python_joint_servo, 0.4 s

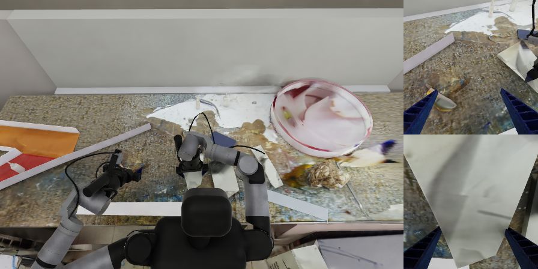R joints -110 -28 75 -73 -105 91 -24, 362 32 44, -1 0 -100, 10 -100 0, 98. L joints 67 78 101 -140 108 51 74, 338 312 221, 77 -23 -59, -28 -96 0, 103. Camera -107 -7 1160, 55 -1 -84, -1 -100 0
right.servo_j([-1.923, -0.483, 1.304, -1.276, -1.828, 1.595, -0.417])
right.gripper.move(0.098)
left.servo_j([1.170, 1.366, 1.757, -2.450, 1.888, 0.887, 1.284])
left.gripper.move(0.103)

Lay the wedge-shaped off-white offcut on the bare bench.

right.servo_j([-1.914, -0.427, 1.317, -1.217, -1.805, 1.576, -0.470])
right.gripper.move(0.057)
